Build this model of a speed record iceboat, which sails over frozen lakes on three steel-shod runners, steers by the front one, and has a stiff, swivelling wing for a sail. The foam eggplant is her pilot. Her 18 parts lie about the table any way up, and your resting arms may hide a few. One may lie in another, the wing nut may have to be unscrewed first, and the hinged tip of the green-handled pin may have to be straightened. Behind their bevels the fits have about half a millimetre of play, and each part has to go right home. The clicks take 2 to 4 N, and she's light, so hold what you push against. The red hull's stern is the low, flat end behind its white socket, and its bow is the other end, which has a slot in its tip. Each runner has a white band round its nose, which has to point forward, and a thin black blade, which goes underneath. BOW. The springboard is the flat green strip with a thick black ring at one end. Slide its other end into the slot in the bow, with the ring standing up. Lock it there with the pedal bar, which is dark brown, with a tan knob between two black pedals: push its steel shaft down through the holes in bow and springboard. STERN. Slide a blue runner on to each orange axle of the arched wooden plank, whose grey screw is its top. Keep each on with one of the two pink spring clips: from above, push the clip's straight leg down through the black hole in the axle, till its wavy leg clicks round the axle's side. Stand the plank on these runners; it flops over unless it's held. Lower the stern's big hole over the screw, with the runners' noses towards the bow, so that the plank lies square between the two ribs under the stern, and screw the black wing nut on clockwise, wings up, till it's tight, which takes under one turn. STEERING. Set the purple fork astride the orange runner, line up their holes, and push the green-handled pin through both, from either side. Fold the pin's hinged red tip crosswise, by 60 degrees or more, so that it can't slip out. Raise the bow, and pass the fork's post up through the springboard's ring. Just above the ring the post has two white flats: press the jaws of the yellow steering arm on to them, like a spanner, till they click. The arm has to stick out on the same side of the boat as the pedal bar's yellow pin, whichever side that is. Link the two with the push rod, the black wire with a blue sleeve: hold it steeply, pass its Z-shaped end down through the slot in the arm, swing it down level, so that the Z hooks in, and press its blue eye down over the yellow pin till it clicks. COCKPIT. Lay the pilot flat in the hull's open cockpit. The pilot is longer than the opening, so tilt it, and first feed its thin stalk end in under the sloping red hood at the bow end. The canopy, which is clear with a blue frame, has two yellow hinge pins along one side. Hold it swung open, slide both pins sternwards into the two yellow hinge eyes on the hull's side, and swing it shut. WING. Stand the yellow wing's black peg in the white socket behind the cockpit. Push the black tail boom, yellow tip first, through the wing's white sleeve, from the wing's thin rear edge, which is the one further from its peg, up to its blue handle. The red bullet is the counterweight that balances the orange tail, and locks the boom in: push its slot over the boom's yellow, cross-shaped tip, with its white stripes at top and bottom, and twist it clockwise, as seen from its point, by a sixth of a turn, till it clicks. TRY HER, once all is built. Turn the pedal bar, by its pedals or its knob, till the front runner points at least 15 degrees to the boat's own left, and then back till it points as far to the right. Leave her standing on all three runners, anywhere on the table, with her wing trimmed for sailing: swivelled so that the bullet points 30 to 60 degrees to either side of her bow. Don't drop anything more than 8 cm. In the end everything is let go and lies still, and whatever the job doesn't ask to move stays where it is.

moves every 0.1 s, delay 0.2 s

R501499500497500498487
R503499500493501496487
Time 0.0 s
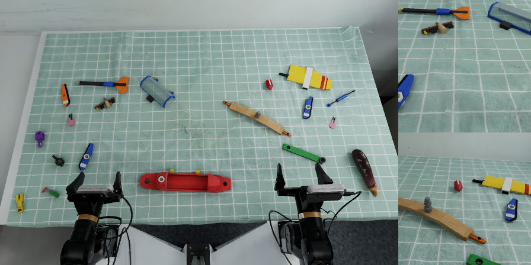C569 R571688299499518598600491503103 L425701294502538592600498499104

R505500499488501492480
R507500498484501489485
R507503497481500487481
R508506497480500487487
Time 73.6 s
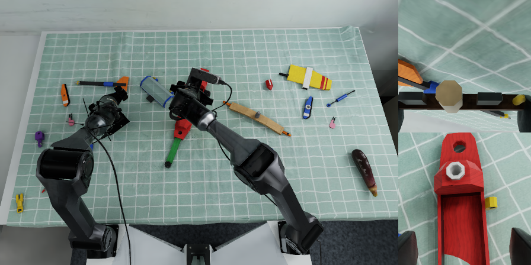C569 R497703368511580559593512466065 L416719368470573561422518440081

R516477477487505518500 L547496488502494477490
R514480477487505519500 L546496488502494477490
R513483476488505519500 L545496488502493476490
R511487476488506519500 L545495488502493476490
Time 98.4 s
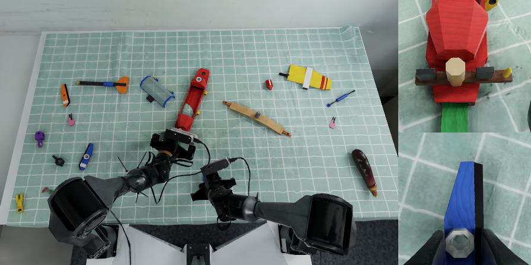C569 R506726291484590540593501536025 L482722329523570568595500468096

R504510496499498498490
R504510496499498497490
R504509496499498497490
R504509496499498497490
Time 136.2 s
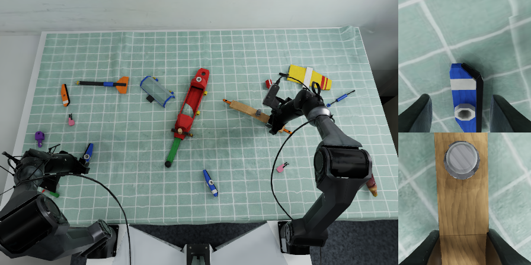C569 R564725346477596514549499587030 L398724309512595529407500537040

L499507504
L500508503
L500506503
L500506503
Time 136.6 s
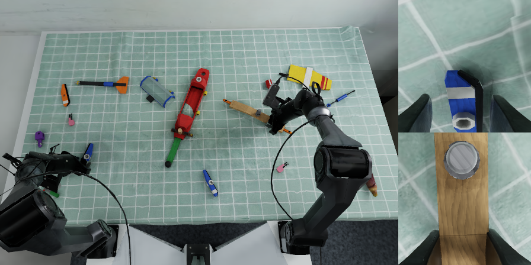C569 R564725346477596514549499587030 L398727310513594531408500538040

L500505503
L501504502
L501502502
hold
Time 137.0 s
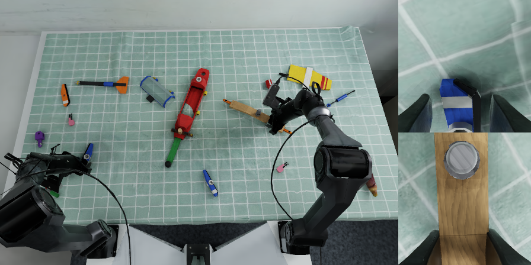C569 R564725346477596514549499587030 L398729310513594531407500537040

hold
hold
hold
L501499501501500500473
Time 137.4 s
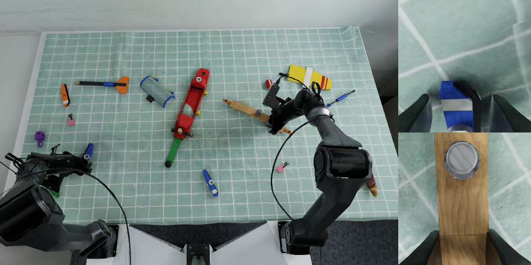C569 R564725346477596514549499587030 L398729310513594531407500537040

L500499500501500500473
L500500500501500500487
L500499500500500500489
L499499500500500500489
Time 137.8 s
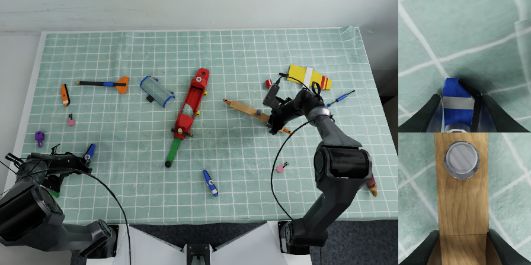C569 R564725346477596514549499587030 L398729310513594532407500538026

L500500500500500500489
L499500500
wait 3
L500496500
L500492500
L499489500
L499486501
L499488502
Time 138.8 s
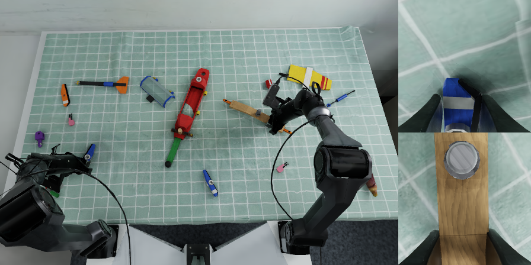C569 R564725346477596514549499587030 L399728310513594531407500537026

L499491503
L499493503
L499494503
L498494503
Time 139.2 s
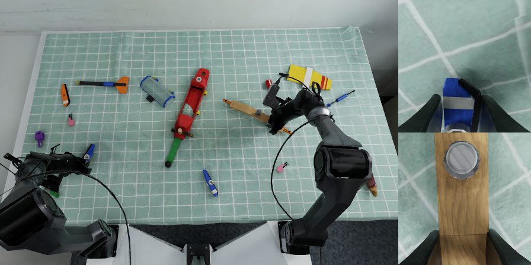C569 R564725346477596514549499587030 L399727310513594531407501538026

L498494503
L499495503
L499497502
hold
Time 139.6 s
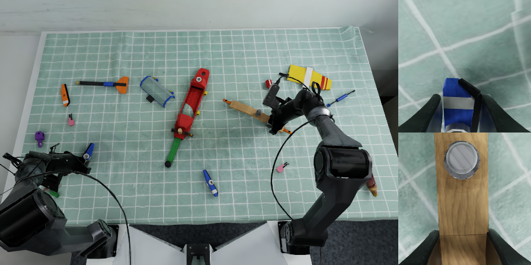C569 R564725346477596514549499587030 L399726310513594532408500538026

hold
hold
R501499504503501498490 L496492500501503503490
R503497508507501495490 L492483501502506507490
R503494514512500492490 L486472501503509512490
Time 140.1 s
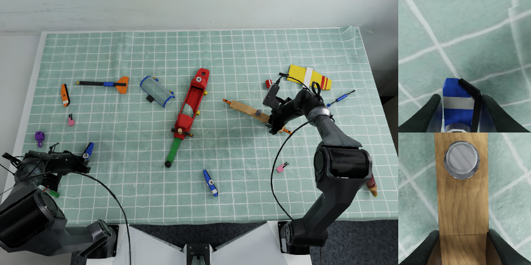C569 R564725346478596514549499587030 L398724311513594532408499538026

R503493519516500490490 L481466500503511516490
R502495514513500492490 L486474499502508512490
R500493515515499493490 L484474499501508514490
R498490517517499492490 L482471499501509516490
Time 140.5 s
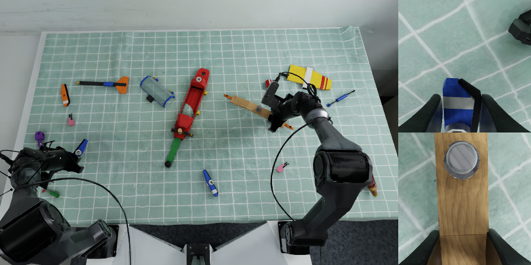C569 R565722351485595526548484586030 L394716311504594535413486547026

R499492513513499494490 L485478499501507513490
R496488515516498495490 L484475500502507515490
R491486516518497495490 L482471500502508517490
R487481518522496496490 L478464502502509521490
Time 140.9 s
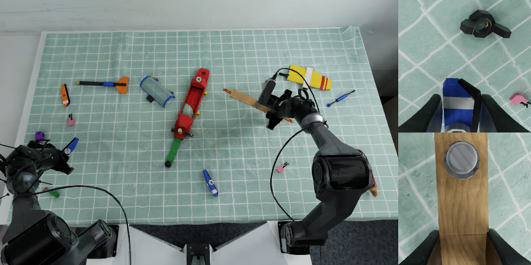C569 R564719356492590542544466583030 L388707310491593536421471554026

R482478519523494496490 L476462502502510522490
R478476516524492498490 L477461502502510523490
R475476514524491499490 L478461502502510523490
R470475511523490501490 L479459504502511524490
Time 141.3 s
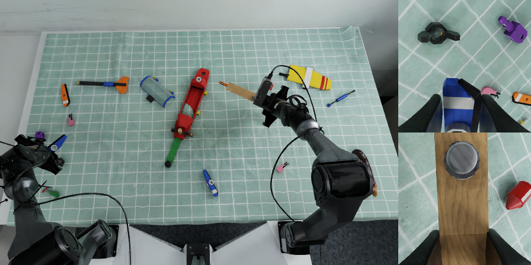C569 R560714361493580559539448576030 L382696310476589539433455559026

R467475508523489502490 L479458506503511524490
R463475504522488504490 L480456508503511525490
R461476500522487505490 L482456509503511525490
R459477495520486507490 L484455509503511525490
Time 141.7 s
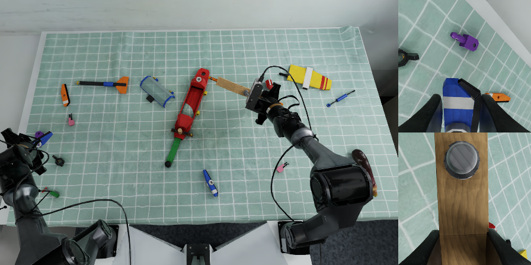C569 R549706364483562577530429564030 L374682310457579545455439565026

R457478491519485508490 L485454510502512525490
R470485493513489507490 L490467508502509518490
R470487490513489507490 L493468509502509518490
R466488485513487508490 L494465510502509520490
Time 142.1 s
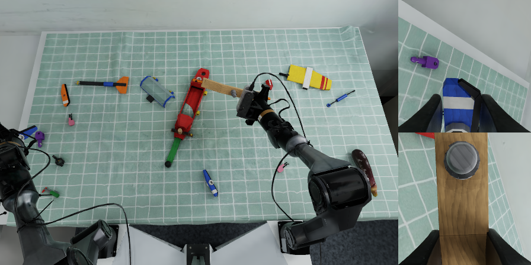C569 R537700363467545583526419553030 L369670312445566550477430567026

R472492487510490507490 L495470509501508516490
R469496483509488508490 L496466510501509518490
R466501479509487510490 L497464510501510519490
R473503481507489509490 L498469510501509517490
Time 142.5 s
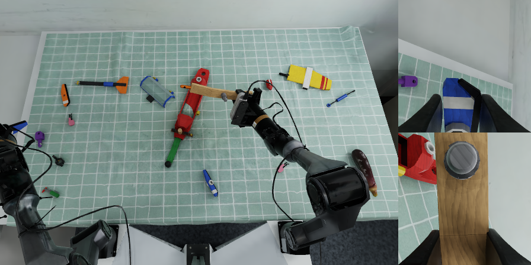C569 R528696359455532584526415546030 L367662313439557554493427568026

R476504481506490508490 L500466511501509519490
R478505481505490508490 L501462512501510521490
R484505486503493506490 L503457513501512524490
R491504491502496504490 L504454513500513525490
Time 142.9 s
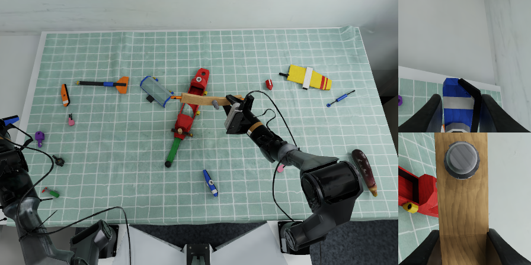C569 R521696354445522580527414543030 L366654315434547559510428569026

R496503495501498503490 L508455514500513525490
R498503496 L510457515499513525490
R498504497 L512459515499513525490
R498504497 L514460515498513526490
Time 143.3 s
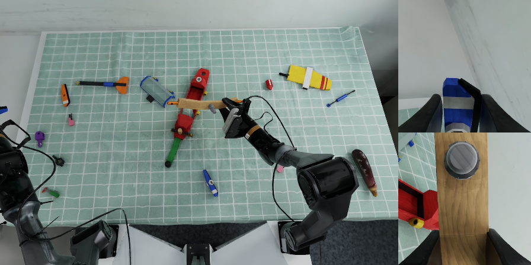C569 R518696352441518579528413541030 L367641317432531566534434567026

R499503497 L517462515498513526490
R500502498 L518463516498513526490
L520465516498512525490
L522467516498512525490
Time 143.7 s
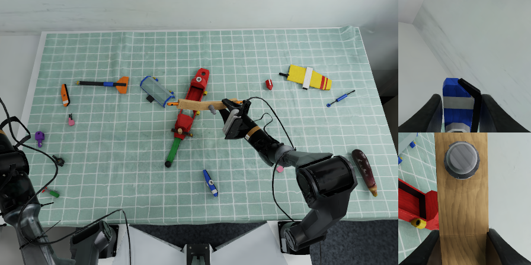C569 R518697352440518578529414542030 L370630321435516574558448563026

L517476511499509518490
L517480511499509516490
L517482510498509515490
L518482511498509516490
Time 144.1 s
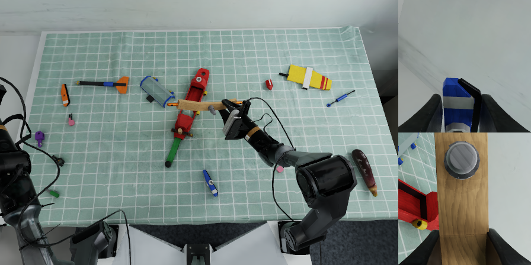C569 R518697351440518578529414542030 L374622325440505580574465558026

L515486508499507512490
L514488507500506509490
L513489507500506509490
L513489507500506509490
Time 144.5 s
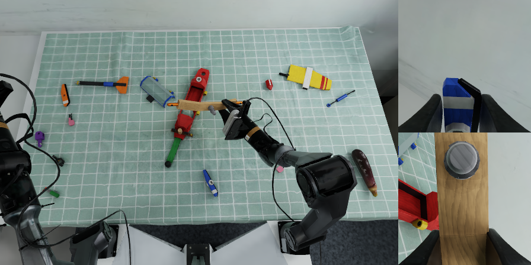C569 R518697351440518578529414542030 L378618327445499584582478553026

L513489507500506509490
L513490507500506509490
L513490507499506509490
L512491506500505507490
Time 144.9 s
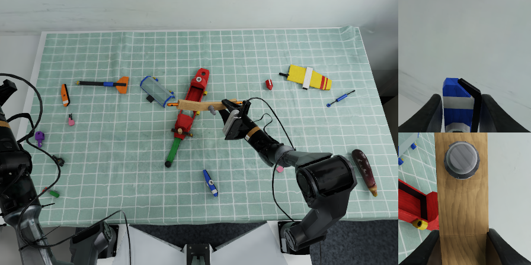C569 R518697351440518578529414542030 L380617328448497585584483551026

L509493505500504505490
L507495504501503503490
L506495504501503502490
L506496504501503502490
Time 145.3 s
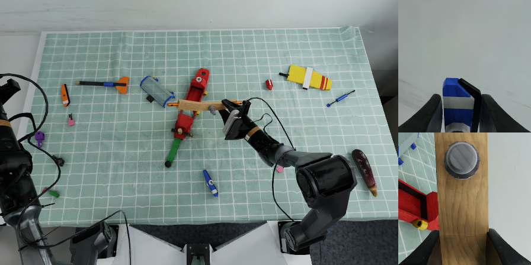C569 R518697351440518578529414542030 L382615329450495587587489549026

L506496503501503502490
L505497503
L503498502
hold
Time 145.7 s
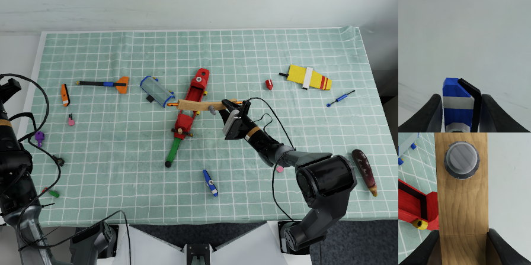C569 R518697351440518578529414542030 L383614330452494587588490547026

hold
L508497505498503507490
L517493509497506514490
L524491512496509520490
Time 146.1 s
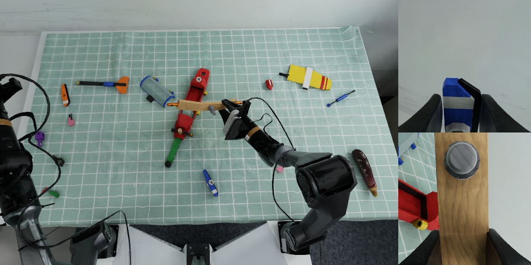C569 R518697351440518578529414542030 L384614330454493588588491546026

L526491513496510522490
L527494514495510522490
L527497514495510522490
L527501515495509522490
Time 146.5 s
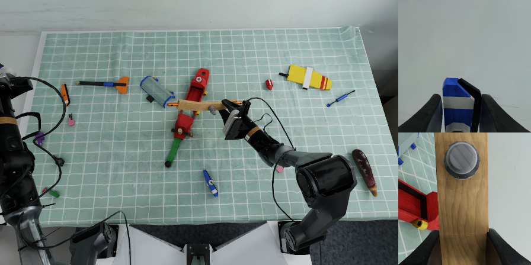C569 R518697351440518578529414542030 L392610334466486593592515535026

L527504515495509522490
L528506514495510521490
L528509514495510519490
L529512514494510520490
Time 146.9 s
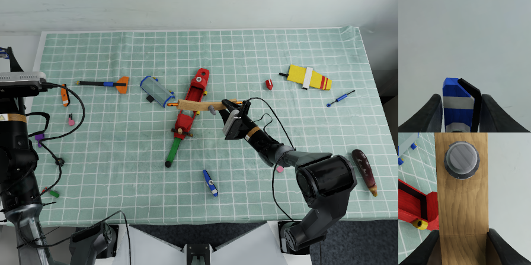C569 R518697351440518578529414542030 L401608337480484597589538525026

L528514514495510521490
L528516513495510521490
L529518512495511521490
L529521511495511520490
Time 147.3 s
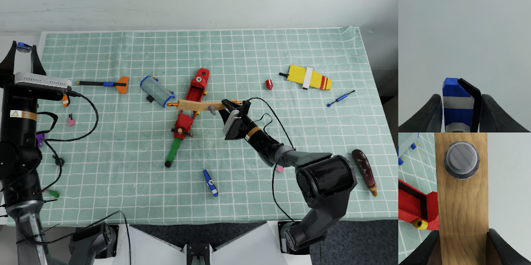C569 R518697351440518578529414542030 L412610341498486599577563511026

L529524511495511520490
L528526510496511520490
L528529510496511519490
L528532509496512519490
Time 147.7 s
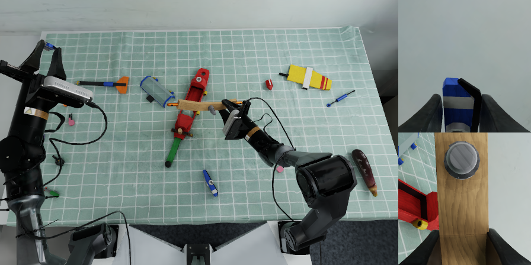C569 R518697351440518578529414542030 L423614344515490598560580499026

L528534508496512519490
L528535506496512519490
L528536505496513519490
L527538503497513518490
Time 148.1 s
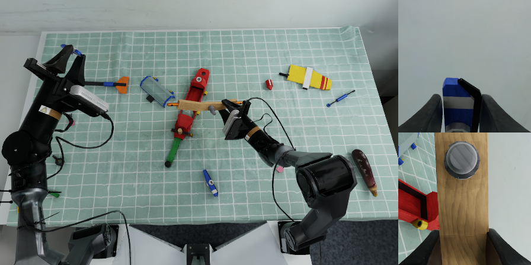C569 R518697351440518578529414542030 L434622345531498595538592490026

L527540502497514518490
L527541500498514518490
L527541499498514517490
L527543498499515517490
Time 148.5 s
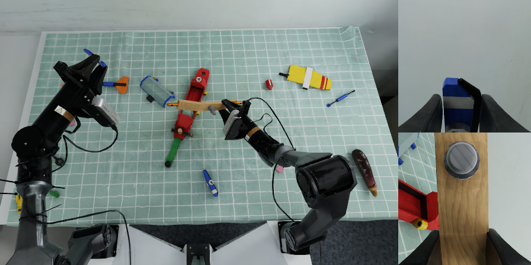C569 R518697351440518578529414542030 L444632345546507589514598484026

L526544496499515516490
L516533498499510511490
L516533496499510510490
L518536495499512511490
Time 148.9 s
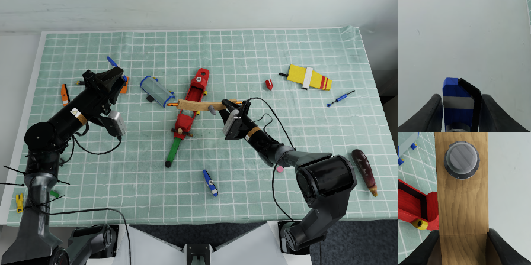C569 R518697351440518578529414542030 L452642344557515581495599485026

L515532496499510508490
L515535494499511509490
L517538492500512510490
L515534493500510508490
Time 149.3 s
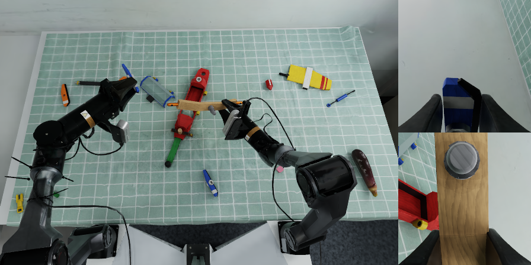C569 R518697351440518578529414542030 L458650342565522573481597488026

L515536491500511508490
L515538490501511508490
L514537490501511508490
L513535491500509507490
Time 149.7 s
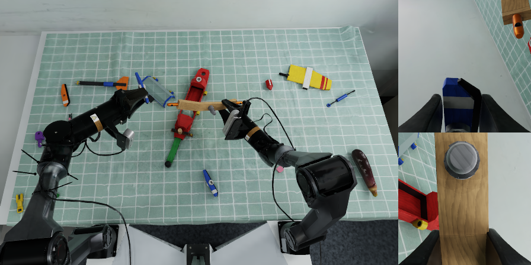C569 R518697351440518578529414542030 L463659339572527564469595495026

L512530492500508505490
L510527493500506504490
L508524494499505503490
L506520496499504502490
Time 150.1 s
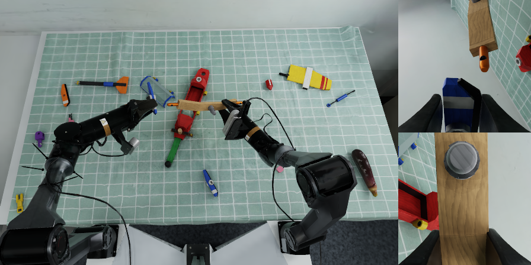C569 R518697351440518578529414542030 L469669336577532555459591503026

L505516497498502501490
L505514498
L506513499
L506513501497499499490
